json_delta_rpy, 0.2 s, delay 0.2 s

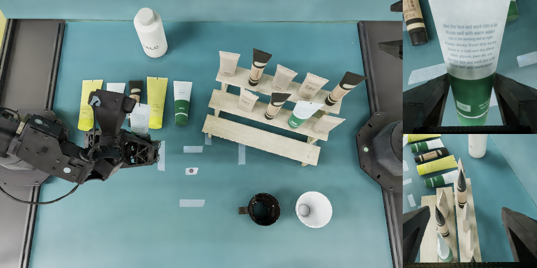R 90 -254 404, 33 80 -50, 92 -39 0, 62. L 3 161 117, 48 -22 -85, -21 -97 13, 37. Camera -173 -2 778, 27 3 -96, 2 -100 -3

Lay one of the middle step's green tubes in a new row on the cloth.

{"left": {"position": {"x": -6.5, "y": 15.6, "z": -6.5}, "rotation": {"roll": 1.2, "pitch": 4.2, "yaw": 0.8}, "grip": 0.38}}
